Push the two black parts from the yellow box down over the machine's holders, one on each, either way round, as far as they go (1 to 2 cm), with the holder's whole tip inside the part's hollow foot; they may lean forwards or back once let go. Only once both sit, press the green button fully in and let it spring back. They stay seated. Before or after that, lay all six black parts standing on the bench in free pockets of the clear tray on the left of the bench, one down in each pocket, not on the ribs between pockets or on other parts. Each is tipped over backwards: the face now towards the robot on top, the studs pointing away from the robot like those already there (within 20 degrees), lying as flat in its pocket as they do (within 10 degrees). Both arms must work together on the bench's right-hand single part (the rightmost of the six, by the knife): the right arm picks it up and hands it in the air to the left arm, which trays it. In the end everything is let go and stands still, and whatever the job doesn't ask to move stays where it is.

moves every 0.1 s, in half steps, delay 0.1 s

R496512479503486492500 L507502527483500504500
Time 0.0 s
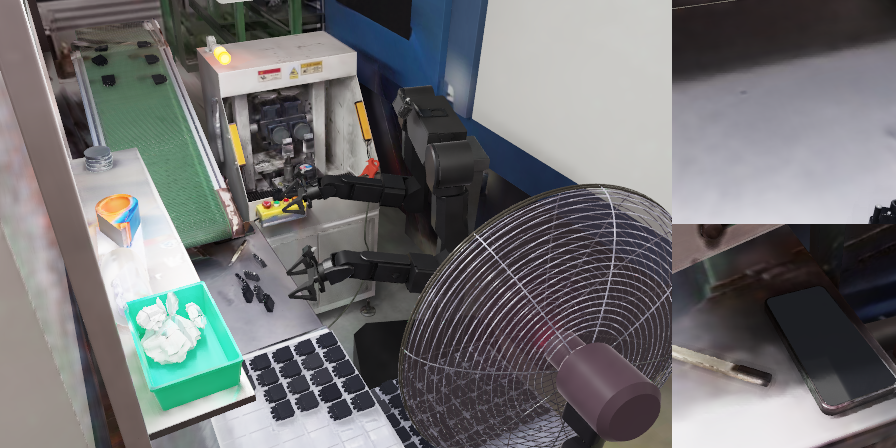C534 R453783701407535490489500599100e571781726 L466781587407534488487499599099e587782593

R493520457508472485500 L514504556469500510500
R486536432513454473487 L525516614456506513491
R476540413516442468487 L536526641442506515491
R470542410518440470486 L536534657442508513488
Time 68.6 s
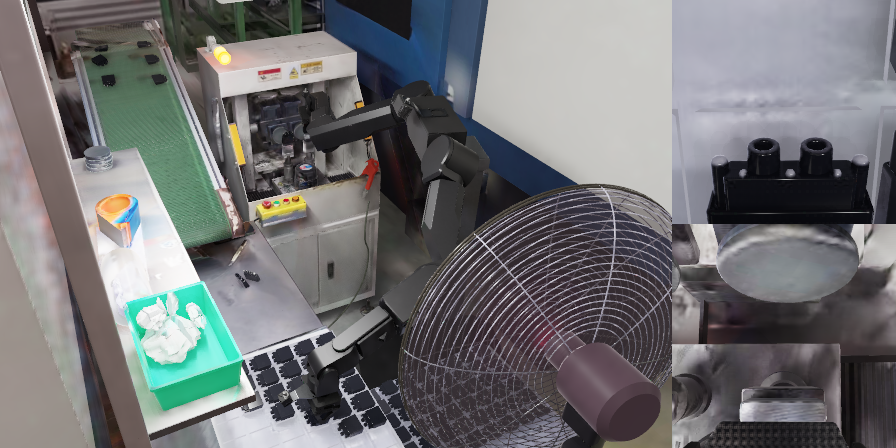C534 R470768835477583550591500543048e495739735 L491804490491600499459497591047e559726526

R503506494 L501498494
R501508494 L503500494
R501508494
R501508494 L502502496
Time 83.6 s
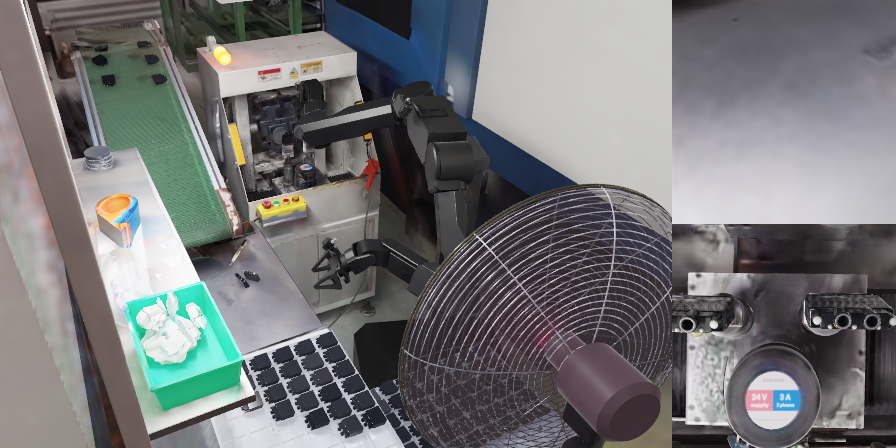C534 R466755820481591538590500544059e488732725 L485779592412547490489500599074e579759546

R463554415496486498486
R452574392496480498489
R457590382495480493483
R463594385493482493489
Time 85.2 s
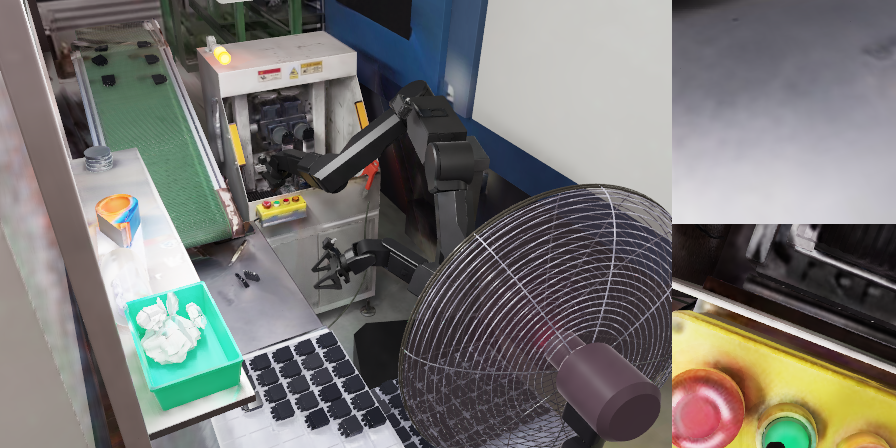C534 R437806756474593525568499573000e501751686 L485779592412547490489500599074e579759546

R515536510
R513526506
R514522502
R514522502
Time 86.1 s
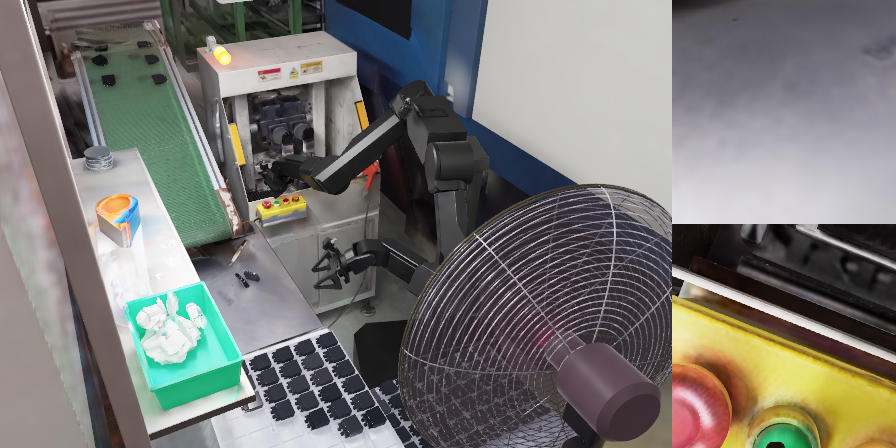C534 R439812756475594524568500573000e503753687 L485779592412547490489500599074e579759546

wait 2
R500512500
R500522500
R502528498
R502528498
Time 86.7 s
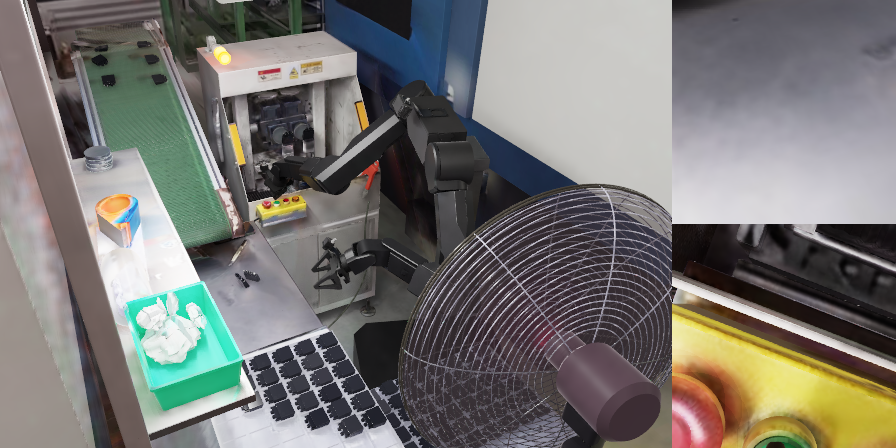C534 R439814756475594524568500573000e503754688 L485779592412547490489500599074e579759546

R500518498
R500514498
R500510496
R502510496
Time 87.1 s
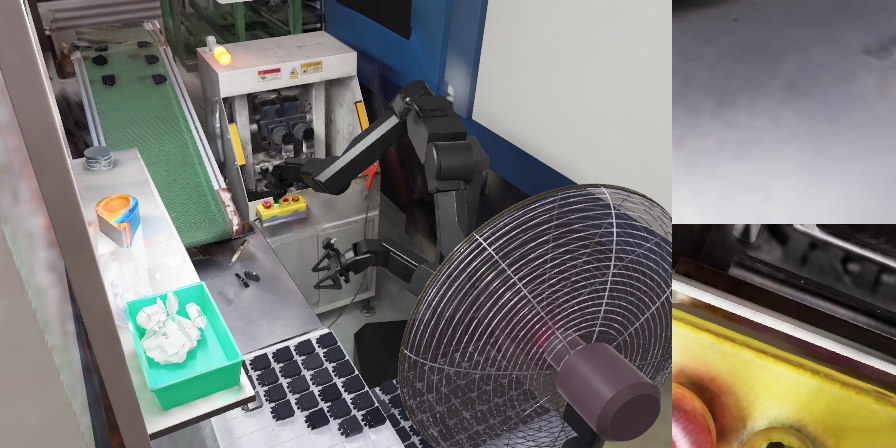C534 R439816757475594524569500573000e504755689 L485779592412547490489500599074e579759546

R502510496
R500510496
R500510496
R502510496
R502510496
R502510496
R500510496
R502510496
R502510496
R500510496
R502510496
R503510494504500504500
R503510494511500511500
R509512489511500509500
R514512485509498507500
R514510483
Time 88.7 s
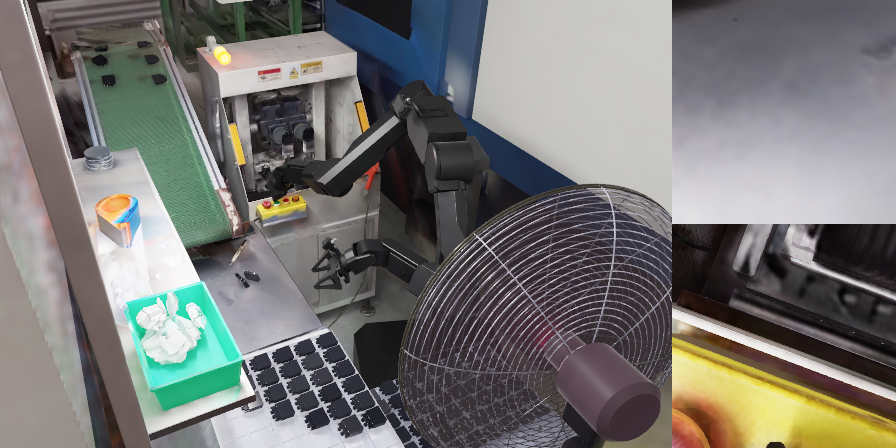C534 R438816758467589531569501572000e506756688 L485779592412547490489500599074e579759546

R514510485
R512512483
R512512483
R512512483
R512512483
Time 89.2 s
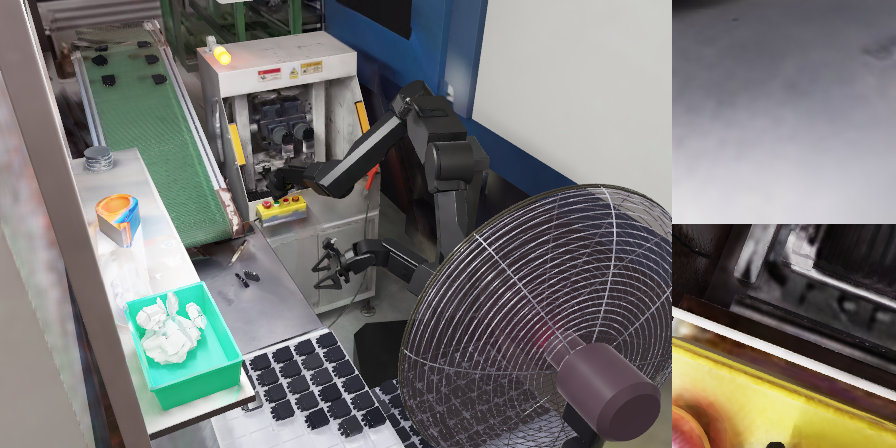C534 R438816758465588532569501573000e507757687 L485779592412547490489500599074e579759546

R510512485
R507510491
R505510491
R505510491
R505510491
R505510491
R505510491
R505510491
R505510493
R503510492
R503510492
R503510492
R503502490
R503494490
R503488490
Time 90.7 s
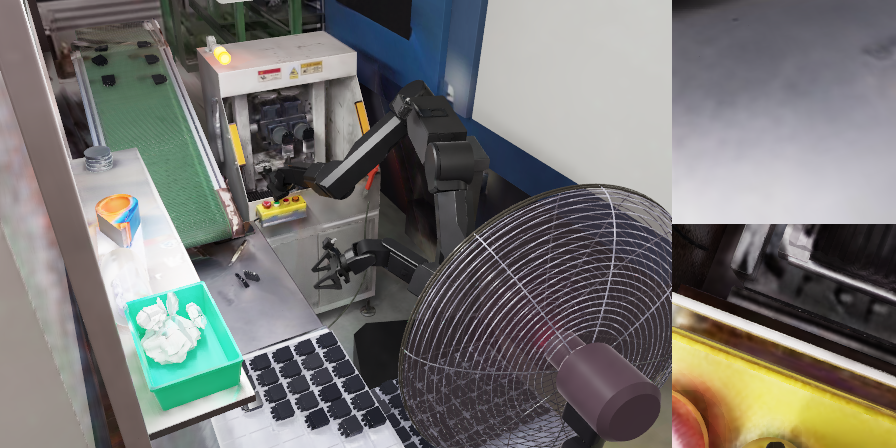C534 R439816757466589532569500572000e507757686 L485779592412547490489500599074e579759546

R498484496
R494484501
R491484505
R489490507
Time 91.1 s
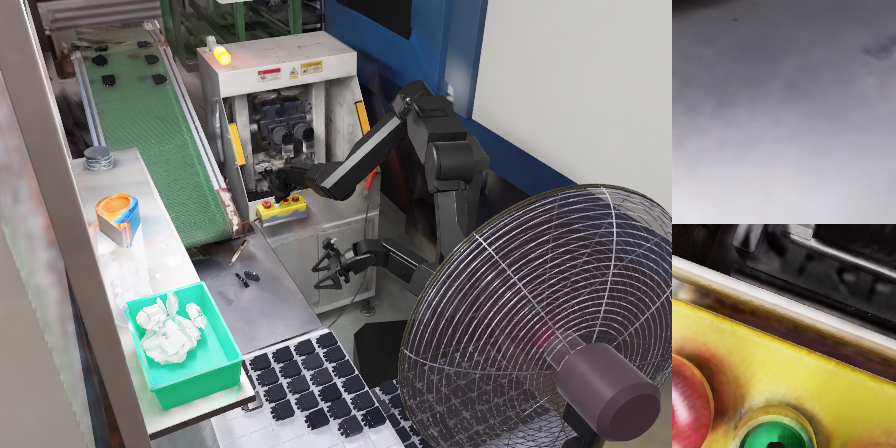C534 R441816755468589531569500573000e508757684 L485779592412547490489500599074e579759546

R489496505
R491500507
R491506505
R491508505
R491510505
R492512503
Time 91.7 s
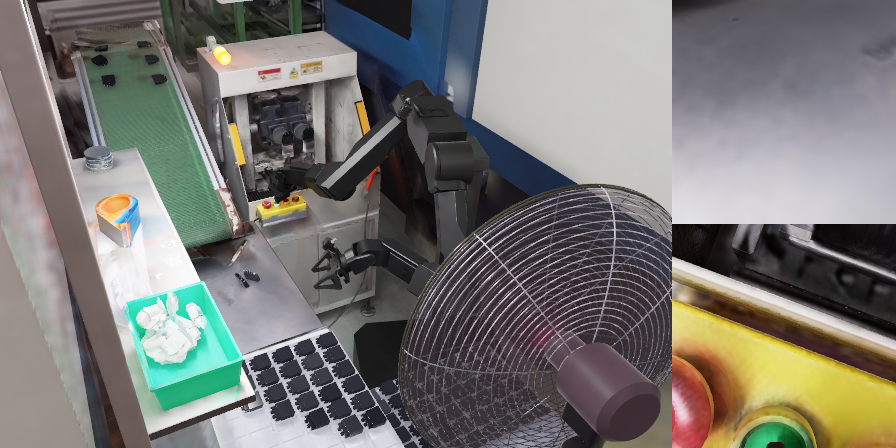C534 R441816755467589532569500572000e508757684 L485779592412547490489500599074e579759546

R490512501
R492512501
R490512501
R492512501
R490512501
R492512501
R490512501
R492512501
R492512501
R492512501
R492512501
R492512501
R489496505489498491500
R487480509480498480500
R485454510485498486500
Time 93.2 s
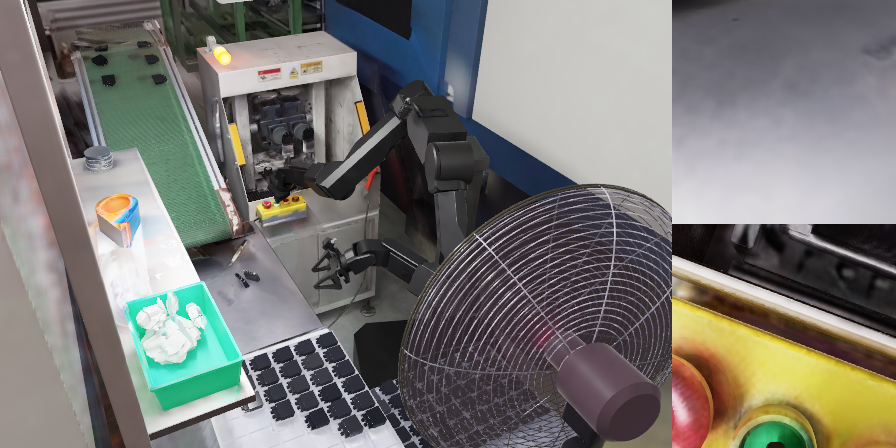C534 R441816755472592528569499573000e507756684 L485779592412547490489500599074e579759546

R479430512
R480404514503502506535
R475382511505504509535
R472384513507504511540
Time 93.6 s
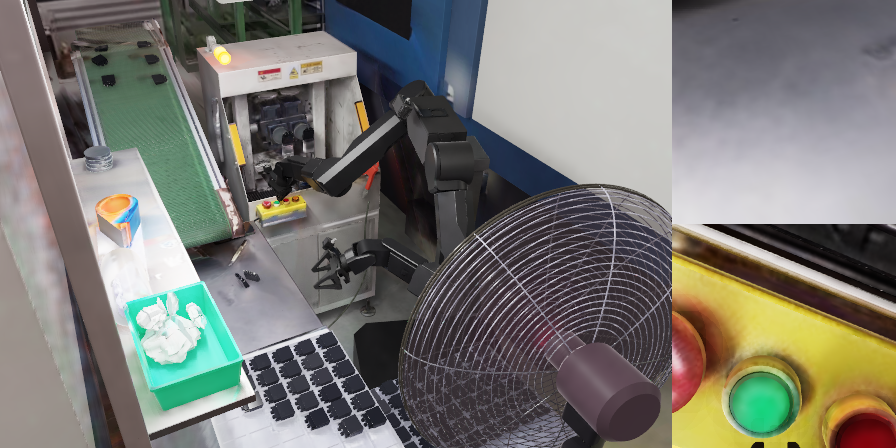C534 R444811753480596520568499573017e504754685 L485779592412547490489500599074e579759546

R474396517507502511540e483478490
R480426520507504509531e490488501
R477448524509502511515
R482464518505502507500
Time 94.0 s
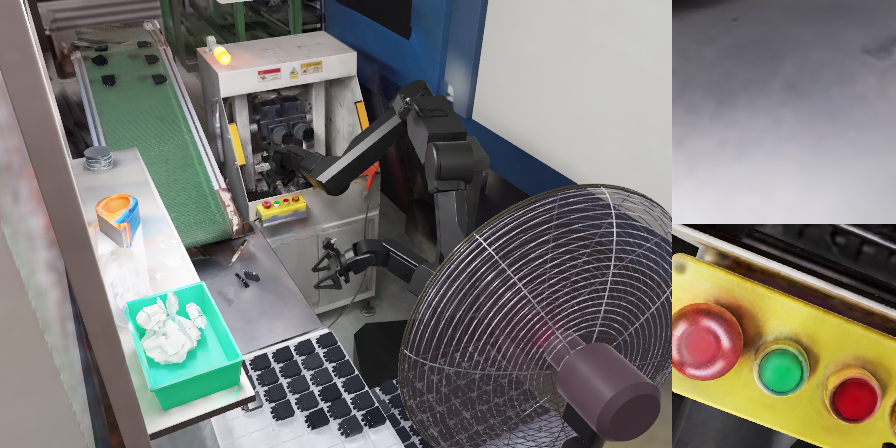C534 R443800753478595522568499573068e503751681 L485779592412547490489500599074e579759546

R482468516503502506500
R482468516503502506500
R482468516503502506500
R486472517503502506500
R484474512503500506500
R489480509
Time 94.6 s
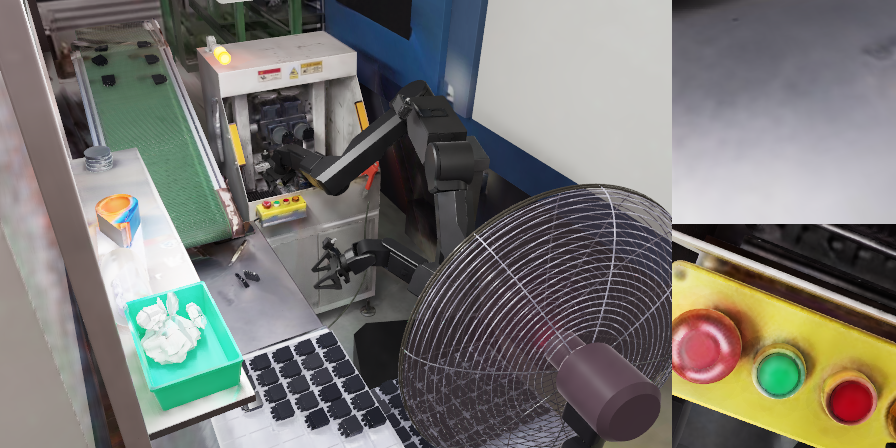C534 R442798753477595522569499573069e503750681 L485779592412547490489500599074e579759546

R495492506
R499496506
R500498504
R500498504
hold
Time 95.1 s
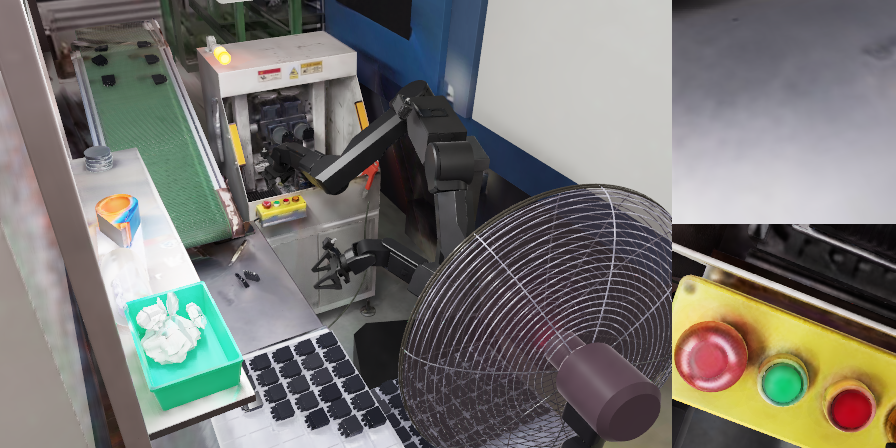C534 R441796754476594523568499573069e502750682 L485779592412547490489500599074e579759546

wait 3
R499498506e500502504
R498490520506502505500e505512511
R499480540515502510500e516526522
R504472557523500511500e527542531
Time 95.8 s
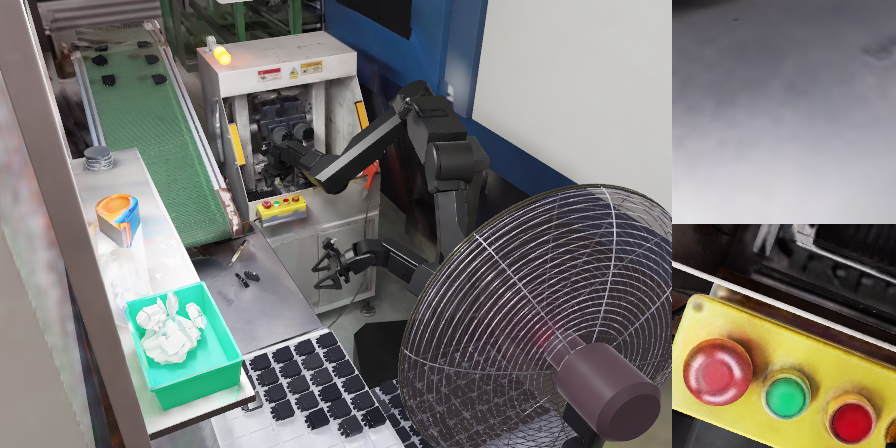C534 R439793756471593525569502573069e502751683 L485779592412547490489500599074e579759546

R516474568527500511500e541556543
R512464570531498514500e550564552
R504448557536492518500e558566559
R492442533538482520500e567566562
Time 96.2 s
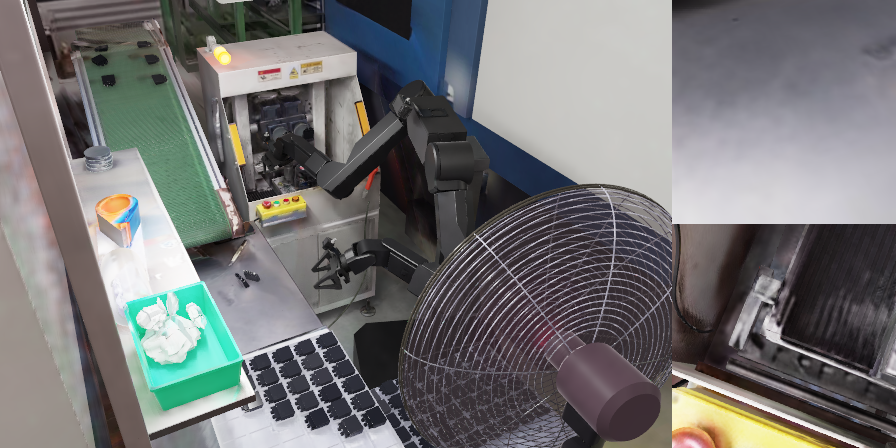C534 R436783768458582540568499574069e508759692 L485779592412547490489500599074e579759546

R489446505536476520500e575564565
R483450476534468520500e583560570
R481460439532460518500e586554572
R485478406526454515500e591548571
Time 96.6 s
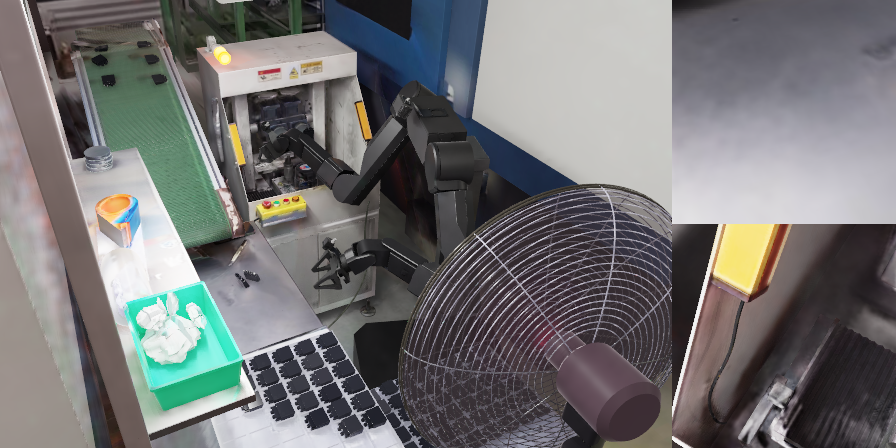C534 R430769766435562545553494584069e521770705 L485779592412547490489500599074e579759546

R492502372519448510500e593540567
R507524350513444506500e591532565
R525544334508442501500e590526561
R548562328502444496500e586520554
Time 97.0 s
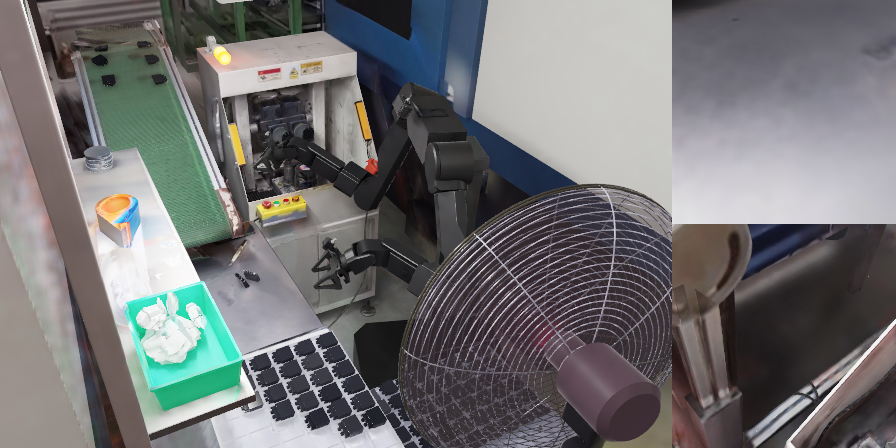C534 R427767740416550522520490598069e537777718 L485779592412547490489500599074e579759546

R564572332497448492500e581514550
R578576346495452489500e574508543
R582570366493458487500e564504538
R581564393493466487500e553502530
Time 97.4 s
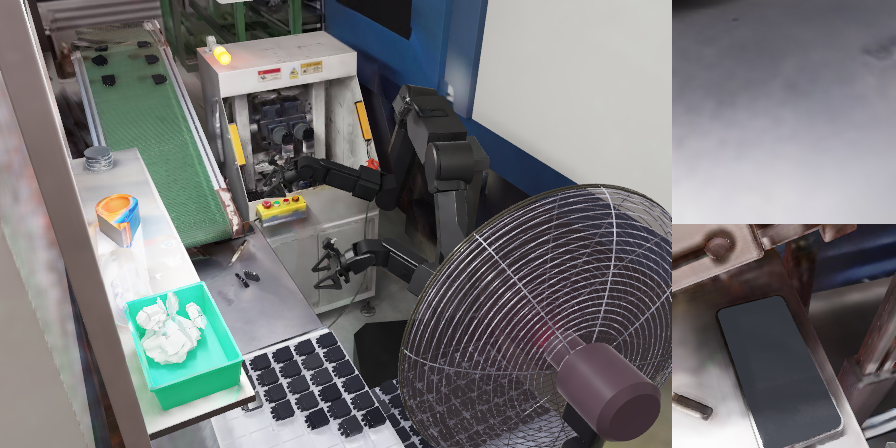C534 R438777707415552489483495598069e550779727 L485779592412547490489500599074e579759546

R565550423495476489500e542500521
R547536457497486492500e529500513
R526522485499494494500e517500506
R514516500
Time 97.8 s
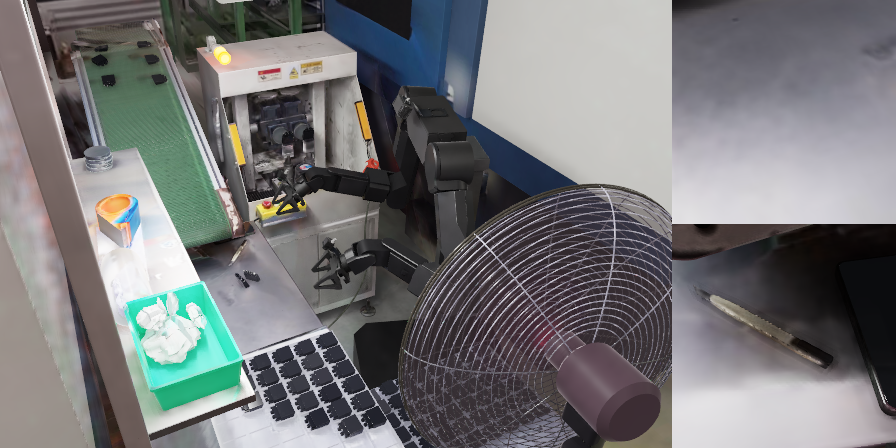C534 R447784693421555474468499595069e556779731 L485779592412547490489500599074e579759546

R512514501
R510516503
R510514503
R512516503
R510514501
R506510501
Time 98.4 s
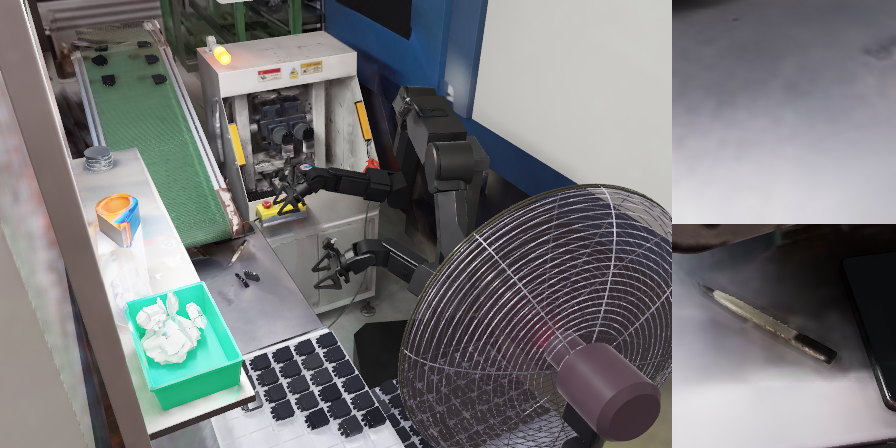C534 R448784693421556474468500595069e556779731 L485779592412547490489500599074e579759546

hold
R494518483500486500500
R488534464500470500500
R476568449502450498500
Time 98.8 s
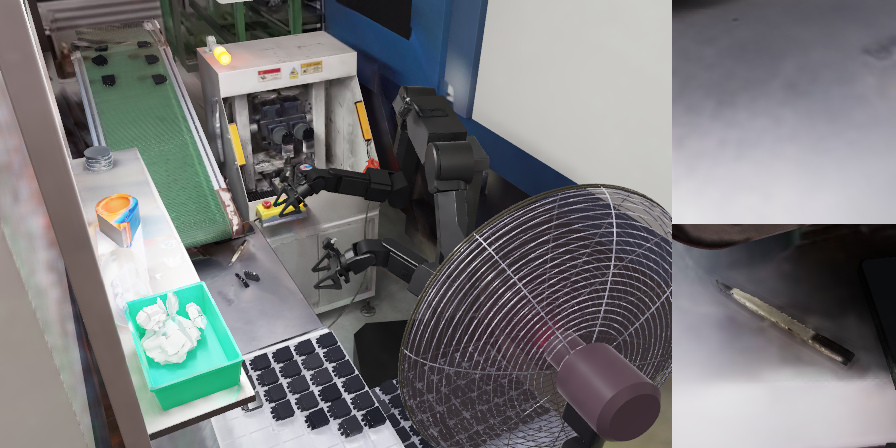C534 R449786690423555467461501592069e555779733 L485779592412547490489500599074e579759546

R463580435502436500500
R453588434504432498495
R455596432502432496495
R456594430503438494494
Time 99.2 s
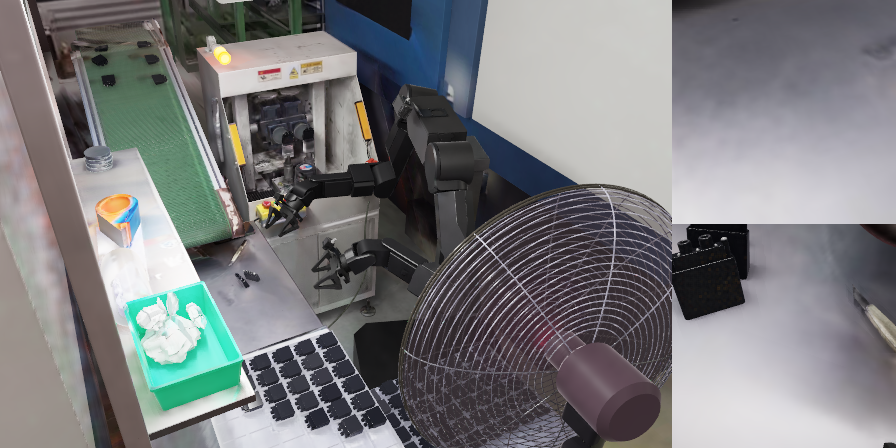C534 R445799674445551433422499563066e539771740 L485779592412547490489500599074e579759546

R455594436509446495500
R461564439507468493500
R467540434505488493500
R483516436500494498500
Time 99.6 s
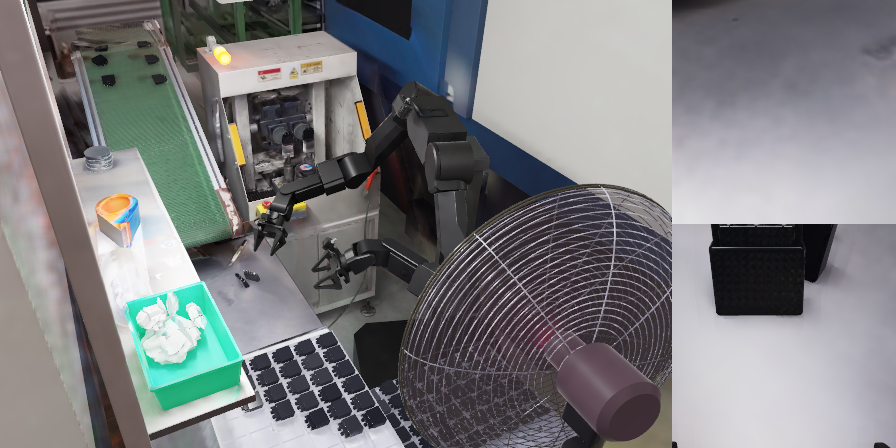C534 R437812663469553421407499536062e514760736 L485779592412547490489500599074e579759546

R491512457
R488500484
R487496494
R488494497
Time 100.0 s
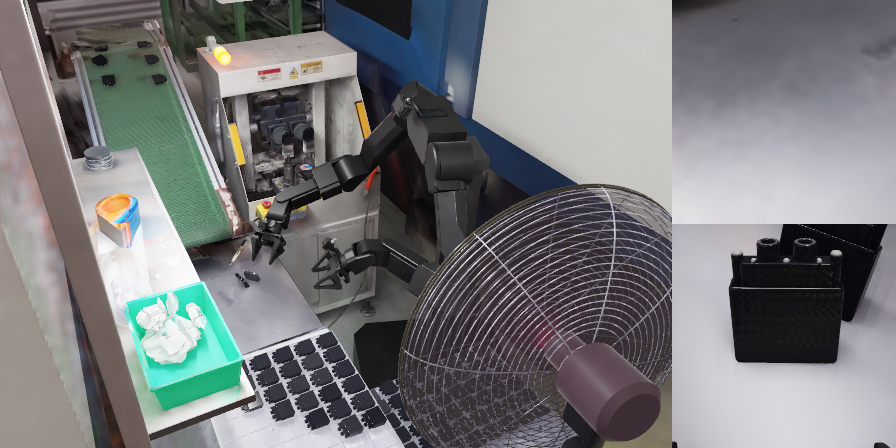C534 R437814655472553420406501534062e510759729 L485779592412547490489500599074e579759546

R488496499
R488494499
R490494497
R492494497
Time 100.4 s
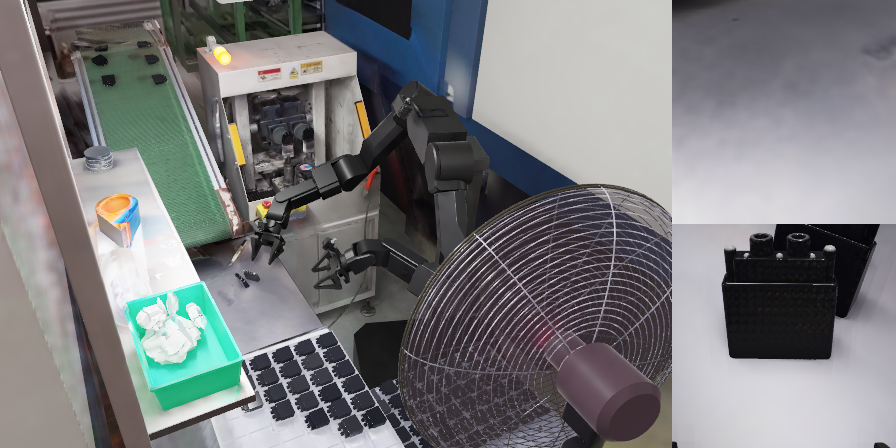C534 R436814656471553420406501534062e509759729 L485779592412547490489500599074e579759546

R496498496
hold
R500498496
R501498494
